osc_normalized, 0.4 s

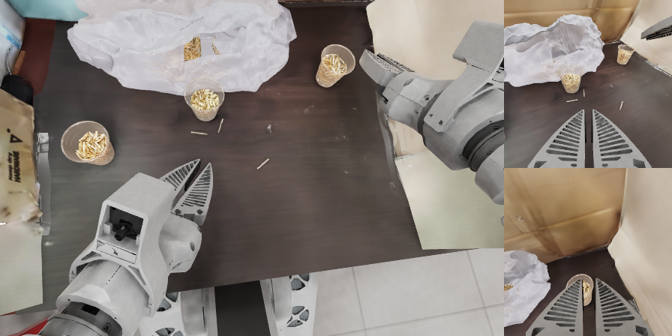R 576 -244 121, 83 -1 -56, -13 -98 -18, 20. L 424 53 63, 69 -38 -62, -44 -89 6, 10. Camera 309 40 478, 26 -16 -95, -11 -98 13

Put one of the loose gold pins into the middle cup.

[-0.002, -0.002, -0.004, -0.002, 0.001, 0.000, 0.67, -0.083, -0.422, -0.161, 0.086, 0.014, -0.338, 0.82]
